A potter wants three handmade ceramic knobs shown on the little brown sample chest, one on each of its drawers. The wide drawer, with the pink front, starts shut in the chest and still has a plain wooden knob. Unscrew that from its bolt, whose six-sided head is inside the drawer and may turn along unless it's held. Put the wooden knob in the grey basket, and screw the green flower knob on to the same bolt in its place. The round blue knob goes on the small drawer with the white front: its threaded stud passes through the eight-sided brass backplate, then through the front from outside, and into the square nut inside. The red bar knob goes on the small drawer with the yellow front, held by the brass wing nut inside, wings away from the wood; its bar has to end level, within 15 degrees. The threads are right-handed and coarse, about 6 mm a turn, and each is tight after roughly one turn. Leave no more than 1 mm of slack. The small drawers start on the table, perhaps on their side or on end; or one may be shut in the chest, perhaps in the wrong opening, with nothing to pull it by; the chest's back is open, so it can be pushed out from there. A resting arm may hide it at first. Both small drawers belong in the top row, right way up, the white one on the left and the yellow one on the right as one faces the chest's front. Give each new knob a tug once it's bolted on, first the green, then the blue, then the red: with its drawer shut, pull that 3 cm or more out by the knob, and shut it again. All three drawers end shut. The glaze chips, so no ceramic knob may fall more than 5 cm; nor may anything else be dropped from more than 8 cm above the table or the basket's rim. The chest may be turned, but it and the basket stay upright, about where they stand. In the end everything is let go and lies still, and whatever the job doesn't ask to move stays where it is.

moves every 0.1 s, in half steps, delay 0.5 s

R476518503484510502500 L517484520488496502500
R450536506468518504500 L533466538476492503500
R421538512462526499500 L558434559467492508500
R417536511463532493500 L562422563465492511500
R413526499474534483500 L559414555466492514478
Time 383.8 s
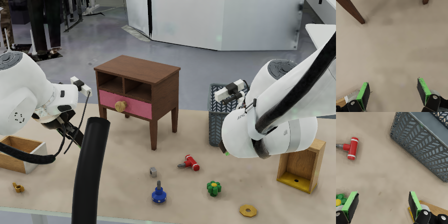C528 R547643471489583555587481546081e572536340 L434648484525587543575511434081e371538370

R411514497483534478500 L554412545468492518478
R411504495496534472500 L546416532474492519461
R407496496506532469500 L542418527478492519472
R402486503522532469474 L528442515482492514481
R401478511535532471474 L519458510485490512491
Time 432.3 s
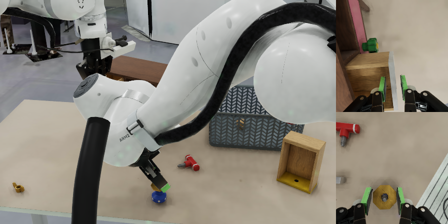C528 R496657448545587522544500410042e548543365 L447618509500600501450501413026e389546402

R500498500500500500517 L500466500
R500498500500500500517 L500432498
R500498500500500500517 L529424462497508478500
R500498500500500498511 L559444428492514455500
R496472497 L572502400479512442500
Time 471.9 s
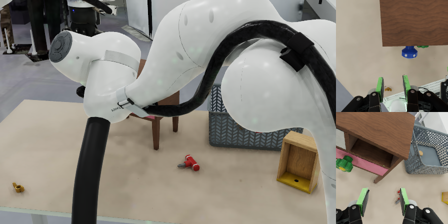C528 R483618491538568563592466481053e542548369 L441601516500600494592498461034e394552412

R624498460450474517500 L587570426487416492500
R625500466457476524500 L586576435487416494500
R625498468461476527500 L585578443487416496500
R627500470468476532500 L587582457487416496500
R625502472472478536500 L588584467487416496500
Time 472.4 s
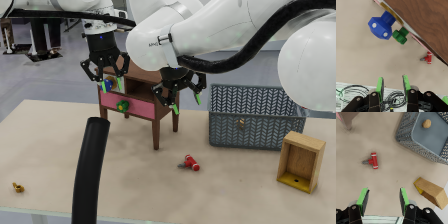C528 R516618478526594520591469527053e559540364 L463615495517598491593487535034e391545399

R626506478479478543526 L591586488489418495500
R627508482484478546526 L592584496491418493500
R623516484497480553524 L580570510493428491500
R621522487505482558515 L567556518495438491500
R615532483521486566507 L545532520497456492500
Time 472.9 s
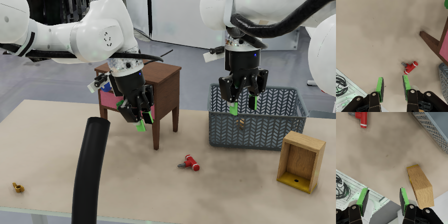C528 R551617469501599487585506553053e570538362 L486636480527596496537493593034e394544394

R607538484531488569500 L534522512499470496500
R582556481549496564500 L513508504500484498500
R562564478560504561500
R528574470571520549500 L498498502
R512578468574530539500
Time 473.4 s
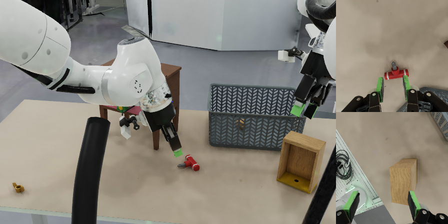C528 R586621465457588481560544567079e579539366 L507655481532594509472501596034e407551398

R484574468566534524500
R476562471554534515500
R478540483537526509500
R482528486525518507500
R492510497512506502500
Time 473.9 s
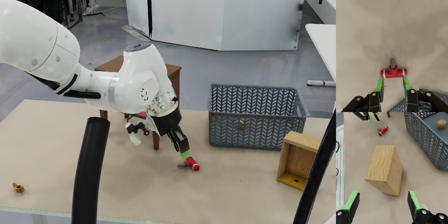C528 R605636459418553524543527586079e588541368 L510657482532594512462501593034e410553399

R492504499
R496498501
R494498499
R494500499
R494500499
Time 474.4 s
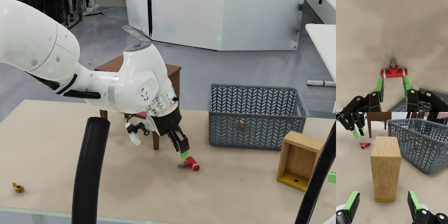C528 R602649453424527560562500579079e590540362 L510657482532594512462501593034e410553399

R496500499
hold
hold
hold
R491514511 L502518502
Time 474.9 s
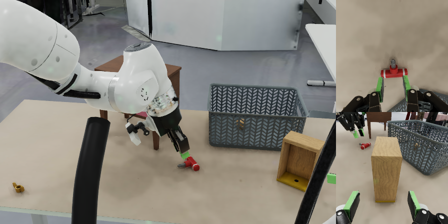C528 R602649453424526560562499579079e590540363 L510657482532594512462501593034e410553399

R483528522 L507536505
R477536527500500500495 L513546506
R479530525500502498495 L515542506
R484520520502502500491 L511528505
R482522518502502500495 L507524505
R484526516500500500493 L506514503500502498466
R484522518 L506508503500502498466
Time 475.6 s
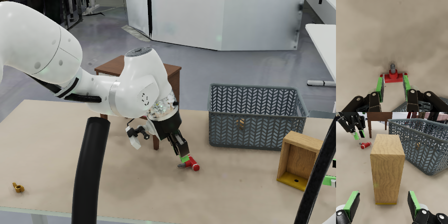C528 R599652456424526559561500579079e590541367 L510661482531594512462501592034e411554400

R494508513500500500460 L504500501498502498469
R501504506502502500460 L502500502498502498479
R504500501502502500460 L502502500498500500482
R502500500500502500460 L504502499500500500482
R500500500500500500460 L504502499500500500482
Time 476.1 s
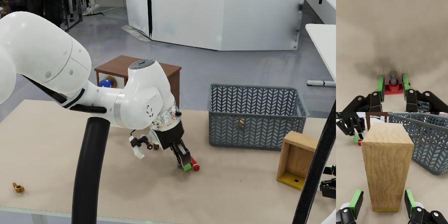C528 R594659460424526559561500579068e589543374 L511668483532594512462501593026e415557402

R500500500500500500460
R500500500500500500460
hold
R498470500 L498468500
R496438501 L498436500
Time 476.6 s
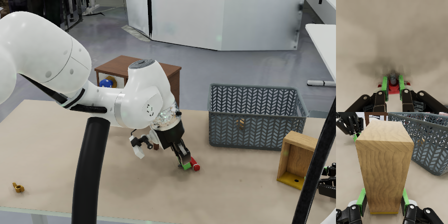C528 R593659461424526559562500579053e589544375 L512668483532594511463501593018e415557402

R450428502495492507490 L474398487504528501490
R405444502488486516490 L452390474509556505490
R372474506482482518490 L426400475509574505490
R375476512480484519490 L419410478509584505490
R378468510478486519490 L412420487505588505490
R378468508476488519490 L409422496503588506490
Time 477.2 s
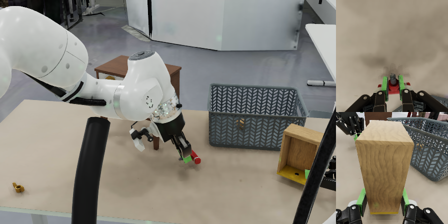C528 R591651461423525559561501579053e587541369 L512659483533594511467500594018e412555401

R376472508474490517490 L405428510501590504490
R376472508472492518490 L399434517499590504490
R376470508470494516490 L394446526496588502490
R376468510468496516490 L391452534494588501490
R376466512466496516490 L388468539492586497490
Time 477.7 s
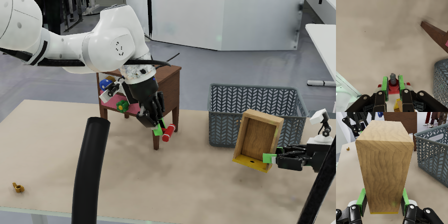C528 R559643462411520542546526585053e582539362 L491634479530595495540492591018e396545396

R377466514464496517490 L384474541492586497490
R377468518458498517490 L396482538496576497490
R376470522456500520490 L407486532498566496490
R376468524454502520490 L434494521498548496490
R378468526450502520490 L451496514498532498490
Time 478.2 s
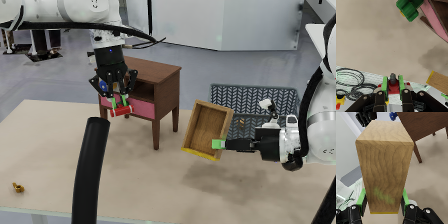C528 R525635463406515530533556576053e576538361 L463620485514595473595494529018e392546402

R379462530446502521490 L481498507500516500490
R380462536444502523490 L496496499
R400468541450504522490 L502496498
R419474543456504520490 L500496498
R469484542475502511490 L500496498
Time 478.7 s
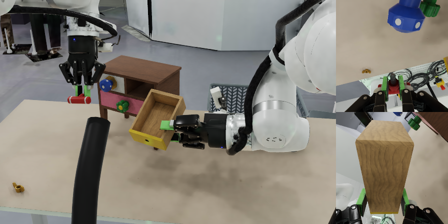C528 R491627467403508524518587545053e568539365 L439617494499594465595490470018e392550410

R503492540494500503490 L500496498
R517496524
R505494505
R494496497
R498498500
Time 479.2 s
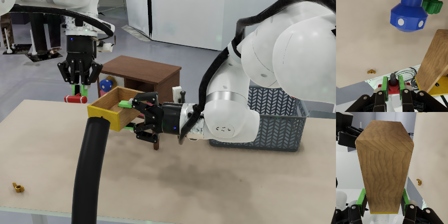C528 R465620475403500524501600502053e560543373 L437617495497594465594490466018e392550410

R501496504
hold
hold
hold
hold
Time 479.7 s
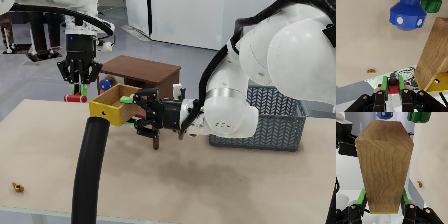C528 R467619479403500524500600500053e560544375 L437617494497594465594490466018e392550410

R507500511
R513500523
R518500530
R515500526
R510500519
R508498515
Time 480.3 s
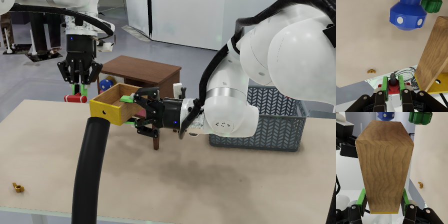C528 R467619480403500524500600500053e560544376 L437617494497594465594491466018e391550410

R506500513
R508500513
R508500515
R508500517
R504500512
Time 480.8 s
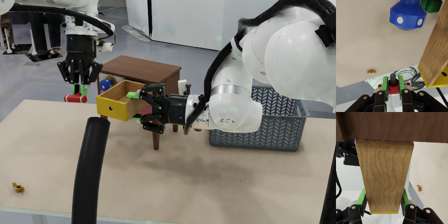C528 R470619485403500524500600500053e560545379 L437617494497594465594491466018e391550410

hold
hold
hold
R506500513
R513500525
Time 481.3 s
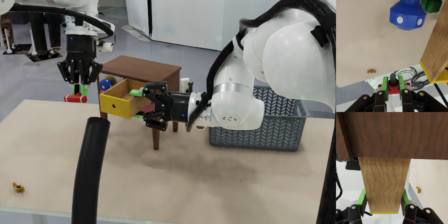C528 R472619489403500524500600500053e560546381 L437617494497594465594491466018e391550410

R519500536
R518500534
R516500528
R515500526
R510500515500500502518
R505500505500500502518
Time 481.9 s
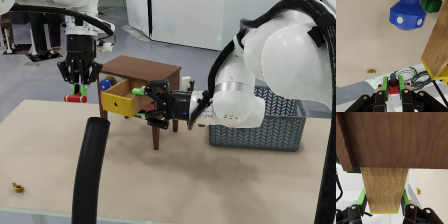C528 R474619492403500524500600500053e560547382 L437617494497594465594491466018e391550410

R504500467500500500518
R506502437500500498513
R519510413514486470500
R532516415527472442500
R538510435538462433500
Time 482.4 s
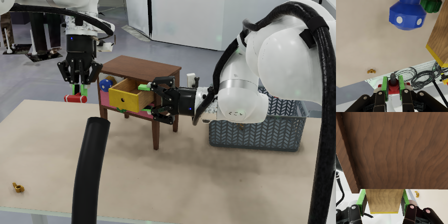C528 R477619498403500524500600500056e560549385 L437617494497594465594491466018e391550410

R534516437544458436500
R529530446549454443500
R528524452552450447500
R525518459552446453500
R521516461553442455500
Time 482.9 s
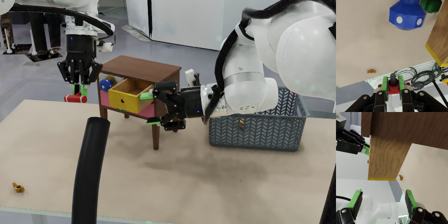C528 R481620481403524511525595517071e564543374 L437617494497594465594491466018e391550410

R516516466549438459500
R514516470548438462500
R511514476546434464500
R507514479544432464500
R500510482540430465495
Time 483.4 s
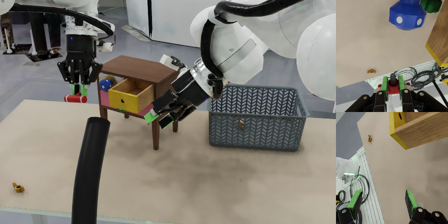C528 R488625467427568493541552575071e566539363 L437617494497594465594491466018e391550410

R498508486538428465495
R495506491534426465480
R491504493532426466484
R484504498527426462486
R480504501527424460500
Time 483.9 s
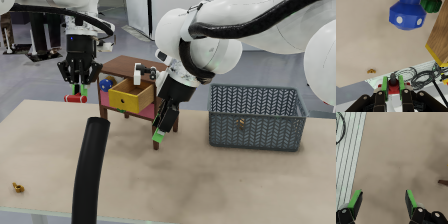C528 R490629460461592493491504600071e565538358 L437617494497594465594491466018e391550410

R473502508525426459500
R471498508523426457500
R463496513520428453500
R458494515520430451500
R452492522521432447500
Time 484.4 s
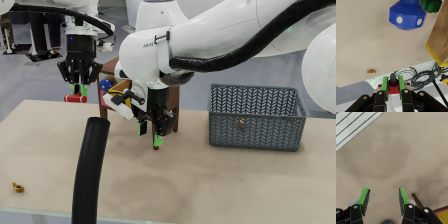C528 R486630457495600507425492566050e561538357 L437617494497594465594491466018e391550410

R448490523523434445500
R439486528523438441500
R434484533524442438500
R424480538528448436500
R418480541532450433500
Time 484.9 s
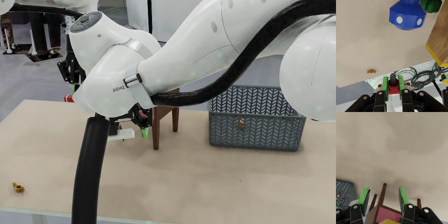C528 R476628459523591535403524502050e553541361 L437617494497594465594491466018e391550410

R411476544535458429500
R405472548539464430500
R409472548541474440500
R419476543538482451500
R442478534528490464500
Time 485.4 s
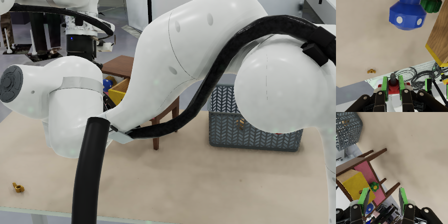C528 R458624467538559571444576467050e537549368 L437617494497594465594491466018e391550410

R457486524519494475500
R483490510509496489500
R497498504
hold
hold
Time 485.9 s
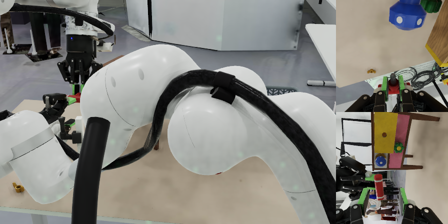C528 R436617478535508593501600491050e518566372 L437617494497594465594491466018e391550410

R504502501
R502502502
hold
hold
hold
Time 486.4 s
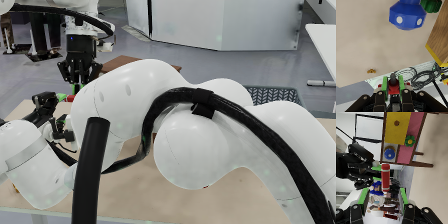C528 R431616480533500594509600497050e514571372 L437617494497594465594491466018e391550410

R508500517
R514500534502500498500
R516500544502500498489
R511500541502500500489
R506500530500500500482
R503498526500500500491
R500498516500500500462
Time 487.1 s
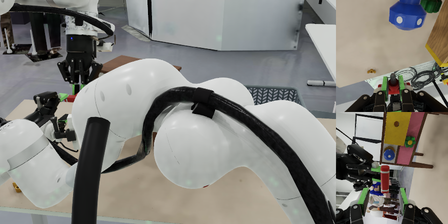C528 R433616482533500594509600497050e514571373 L437617494497594465594491466018e391550410

R497500506502500500470
R496502501502500500472
R498500500502500500481
R498500500500500500482
R498500500500500500482
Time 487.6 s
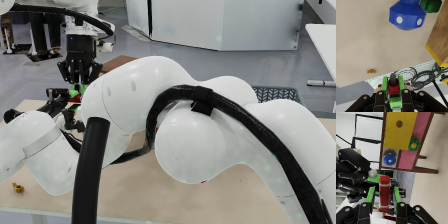C528 R436616491533500594510599497029e515572376 L437617494497594465594491466018e391550410

R498500500500500500482 L500500500500500500516
L500500500500500500516
L500500500500500500516
L500500500500500500509
L503478522
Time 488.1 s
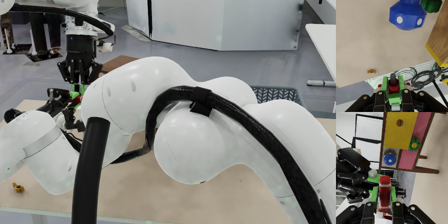C528 R436616491533499594510599497018e515572376 L437617494497594465594491466018e391550410

L507458541500502498500
L472452550492520473500
L437464544485538447500
R515502492499502496490 L401488529487542431500
R530504486497506494490 L408508510491544429500
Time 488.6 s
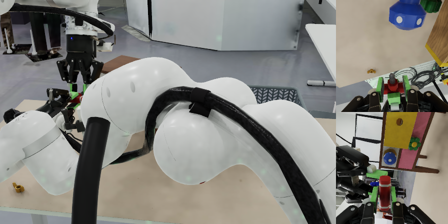C528 R436616491533499594510599497018e515573376 L437616495497594465594491466034e391551411

R542506479497508494490 L426540485499540432500
R544504478497508492490 L426550475505536431500
R544508478497510492490 L428564459515528431500
R546508480497510492490 L435572448520524433500
R542506479497508492490 L447586434526518438500
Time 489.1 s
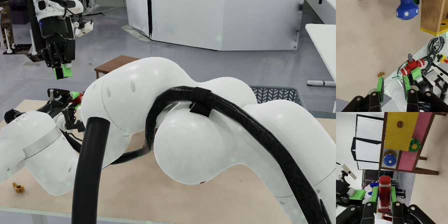C528 R438616491534499594512599497018e515572376 L423608505523587456569454444034e383555419

R544506478497508492490 L453588429529516442500
R546504478495508493490 L462588420535510445500
R544506478495508493490 L469586415540508447500
R536504481497508494490 L478584408542504452500
R530504484499506494490 L482582408543504456500
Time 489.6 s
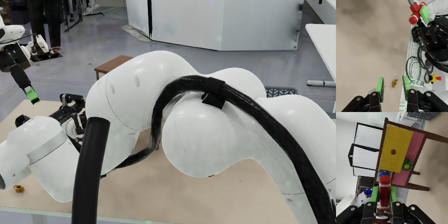C528 R449618486542499591518598493018e518567374 L403623495558566452511436424034e370549412

R515504492 L488568419542502462500
R508500497 L491556429536502467500
L496536450525502479500
L498528466516500486500
L501512490509500493500
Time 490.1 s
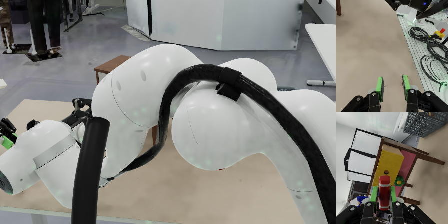C528 R459619481549498587524596488018e521563372 L394646473582545465477470407034e363545403

L500504498
L499500504
hold
hold
hold
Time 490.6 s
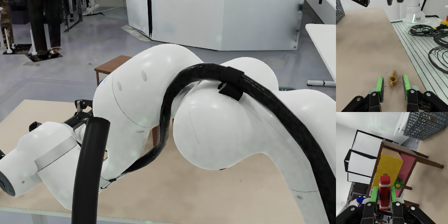C528 R460619480549498587525596488018e521562371 L392658457591533474472500404034e360545402

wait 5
L514512498500498500500
L528524496500496500500
L533534494
L530532494500496502500
L520522497
L518518496
L512510496502500500466
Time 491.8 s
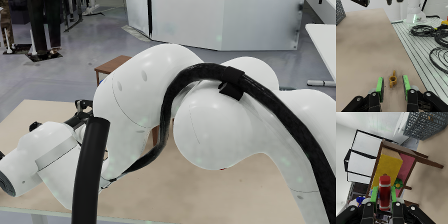C528 R460619480549498587525596488018e521562371 L393659457591532475473500404034e360545403

L506508499502500500466
L500502500500500500469
L500502500500500500478
L500502500500500500482
L500502500500500500482
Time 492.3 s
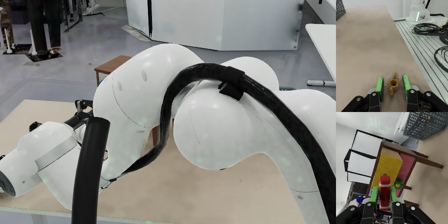C528 R460619480549498587525596488018e521562371 L399665456591533476475500403032e361546405

L500470500500500500482
L500438500
L515408522487502512490
L530406543473502526490
L551412568464504537490
L554418578459504542490
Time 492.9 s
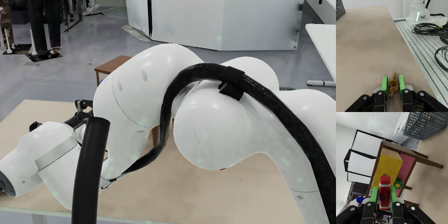C528 R460619480549498587525596488018e521562371 L400665456592532476475500403018e362546404

L554418578460500547490
L558414575462498551490
L563412567469494554490
L565414564471492556490
L568418562477486557490
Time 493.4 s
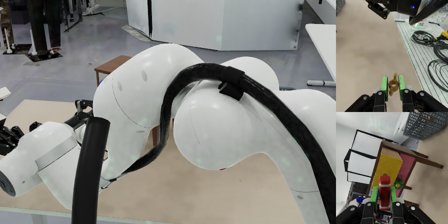C528 R460619480549498587525596488018e521562371 L408643467584544468477475406018e367541394

L574420561480484561490
L585426554486478562490
L591430551492474564490
L600452540502464562490
L607468529508458561490
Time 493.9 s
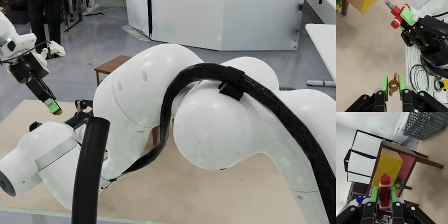C528 R460619480549498587525596488018e521562371 L425621486558568455505442419018e374544401

L602494513514458549490
L590508509517462540490
L555512505515470524490
L539508503512480517490
L512502502505490507490
